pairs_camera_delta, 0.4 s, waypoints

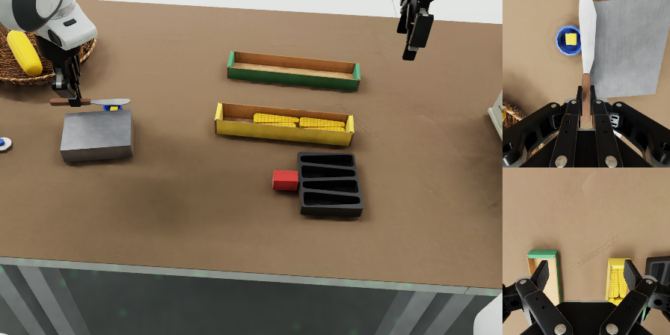R 295 -233 954, -4 67 74, -9 74 -67, 87. L -348 -135 978, -4 67 74, 6 74 -67, 12. Camera 721, 4 -66 -75

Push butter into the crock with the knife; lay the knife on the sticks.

R: position x=+0 y=+0 z=+0 grip=+1 | L: position x=+164 y=-13 z=-27 rotation rx=+0.4 ry=+2.4 rz=+2.5 grip=-11
